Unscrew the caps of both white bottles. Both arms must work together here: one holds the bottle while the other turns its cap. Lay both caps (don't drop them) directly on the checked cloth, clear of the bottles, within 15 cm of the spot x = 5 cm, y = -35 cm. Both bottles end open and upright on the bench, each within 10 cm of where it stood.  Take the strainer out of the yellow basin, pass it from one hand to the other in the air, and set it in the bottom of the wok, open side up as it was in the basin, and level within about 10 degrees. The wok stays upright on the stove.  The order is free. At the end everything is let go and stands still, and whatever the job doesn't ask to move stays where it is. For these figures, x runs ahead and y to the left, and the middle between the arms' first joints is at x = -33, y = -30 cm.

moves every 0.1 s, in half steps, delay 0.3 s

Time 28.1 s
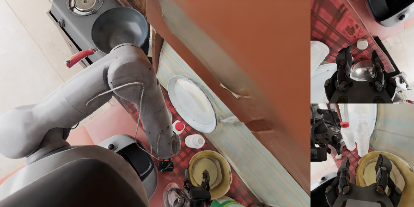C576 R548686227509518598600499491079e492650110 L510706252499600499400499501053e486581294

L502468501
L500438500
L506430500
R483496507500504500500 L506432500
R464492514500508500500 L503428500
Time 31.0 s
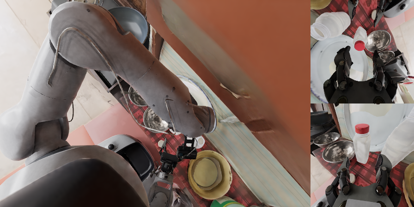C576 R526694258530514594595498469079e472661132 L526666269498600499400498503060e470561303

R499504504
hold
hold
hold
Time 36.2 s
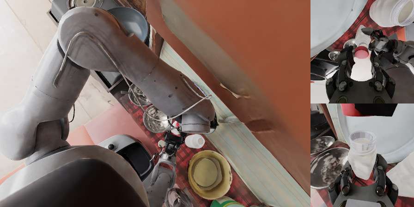C576 R530696277531514594595499468058e476669149 L530669273500600498497498400046e471564303

R500500500501500498520 L500500503501536498490
R500496500 L500502503503536500490
R491480479 L499502504503536500490
R486464458 L500502506503536500490
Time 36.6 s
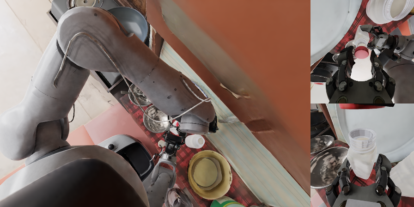C576 R531697277532514594595499468081e476669148 L530669272501600497478497402046e471563303

R481462446 L499502504502536501490
R480464443 L500502503502536501490
R486468443 L502502504501536498490
R490472444499498502500 L502502504501536498490
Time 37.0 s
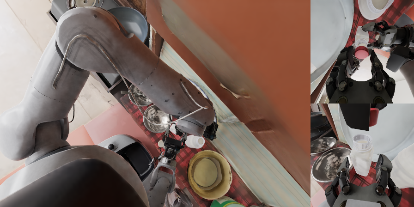C576 R529691270532513594595498468081e474666142 L529669272499600497452497412046e471563302

R504482443496498502500 L500502503500536500490
R517488443495498503500 L502500504500536500490
R529496443493498502493 L503500503501536498490
R536500444493498499493 L503502503501536498490
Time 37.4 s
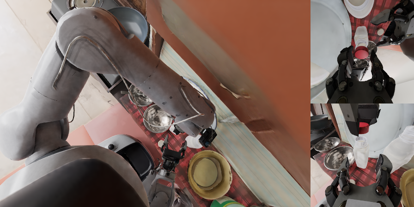C576 R528685259531515594595499469081e471661132 L529669272499600498430497429046e472563302

R538504443492498501491 L502502501500536500490e499510510
R540504442493498502494 L501502498500536500490e498512511
R540504442493498502493 L498502469500530500490
R540504442492498501495 L494502439498524499490
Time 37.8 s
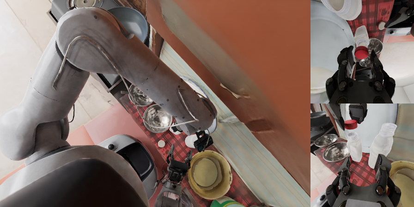C576 R534685248529520594596499470073e473657124 L529669272498600499413498451046e472563302

R538504443492498501493 L490502426497526500490
R538504443492498501495 L491500428500528500490
R538504443492498501493 L492504430500526500490
R538504443492498501495 L491506431500524500490
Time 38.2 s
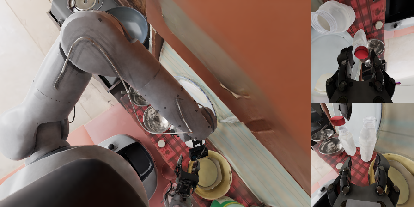C576 R543686236527525593596499472065e477653118 L528669263498600499405498469046e474564300

R538504443492498501493 L491514440500522500490
R540506442492498501495 L490520444500520500490
R528504458494500500500 L491528452499518502490
R517504478 L493534457499516502490
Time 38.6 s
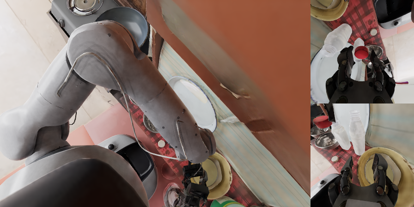C576 R550686225526531592596499473057e480649112 L527670250499600500401499486046e478564294

R506502487499500502500 L495542466500512500490
R508502488 L496546470498508499490
R506502490497498500500 L497554479499506502490e524548497
R506500490 L496562486e524556500
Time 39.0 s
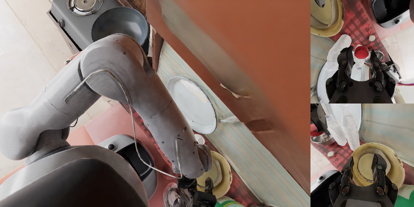C576 R555686219526533591596499473055e482647110 L525676242498600500400498498046e483569290

R506500490 L497570492
R504502490 L497572497
R505500491 L498574499
R504500493499500502500 L497574497
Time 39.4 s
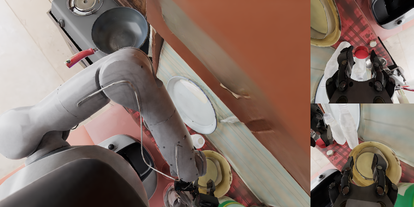C576 R556687217525535590596498474055e483646109 L525688239498600499400498501046e488578288

R502500494499500502495 L496576499
R501500496500500500495 L496576499e512558492
R501498496 L496566499
L497558497
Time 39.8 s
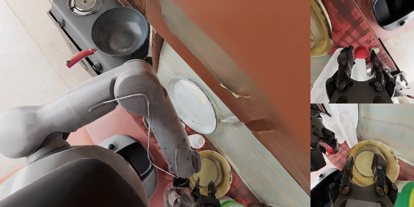C576 R557687215525536590596499474053e484646108 L525702239498600499400498501046e491587287

L500540497
L498526499
L501516498
L500512500e503498487
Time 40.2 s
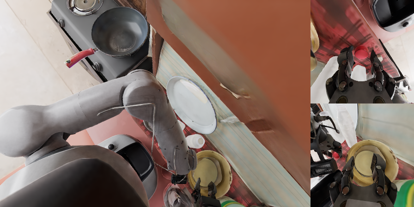C576 R558687215525536590596498473051e484645108 L525713239498600499400498500046e492596285

L498506499501502498514e505494488
L502502501501502498509
L502502501500500500506
hold
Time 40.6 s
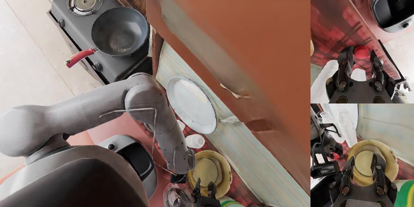C576 R557687215525535590596498474051e484645108 L525715238498600499400498501046e493597284

hold
hold
L498484499
L500472500
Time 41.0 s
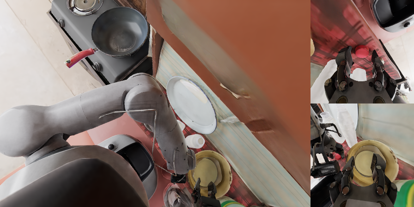C576 R557687215525535590596498474051e484645108 L525715239498600499400498501054e493596283

L504468501
L503472503
L502476501
L502482501
L503486500
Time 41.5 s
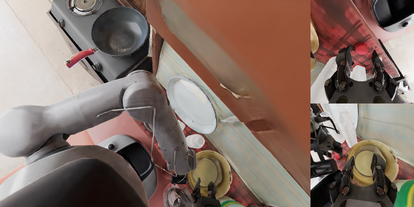C576 R557687215525535590596498474051e484645108 L525710238498600499400498501054e493593284

L502486501
L502486501
L502486501
L502486501
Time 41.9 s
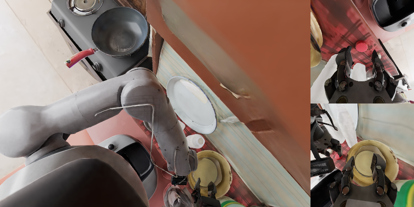C576 R557687215525535590596498474051e484645108 L525707238498600499400498501054e492591285

L502492501
L502496501
hold
hold
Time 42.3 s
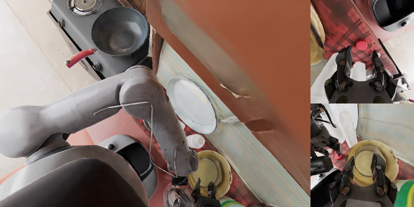C576 R557687215525535590596498474051e484645108 L525706238498600499400498501054e492588285

hold
L499468502
L497438503
L502436504
R494504513490498505489 L500436506
R485510527482498508489 L498430506
R482502532483498507493 L502436504e479470524
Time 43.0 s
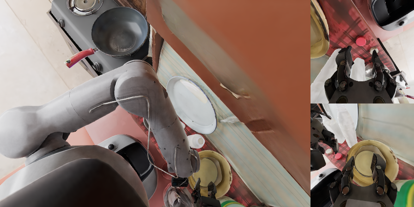C576 R557687215525535590596498474051e484646108 L524697239497600499400497501054e490583287

R480500533485498508488 L502436504e479474524
R481502534482498508489 L499432502
R482502532483498507493 L500436503
R481500534485498505488 L502436504
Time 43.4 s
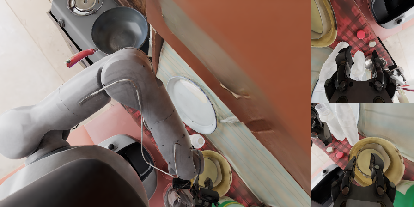C576 R554689219522549584596502474036e488647109 L523684240497600500400497501054e486575291

R480502535482498508489 L499430504
R481500534485498508493 L502436504
R492494522495498503500 L500436506
R498494509 L498436506
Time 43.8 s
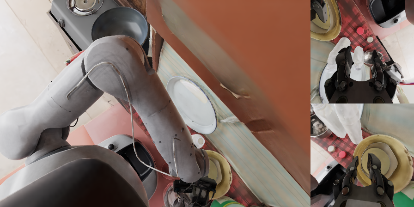C576 R550692225518562576596505474020e494651111 L523670241497600499400497501054e481567293

L502440504
L502464501
L502470501
L497470503e482470490
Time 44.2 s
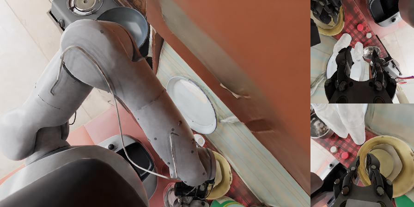C576 R549691227516564575596505474019e497654113 L522657242497600499400497501054e476560294

L502470504e482468487
L502476504
L500482503
L502484504
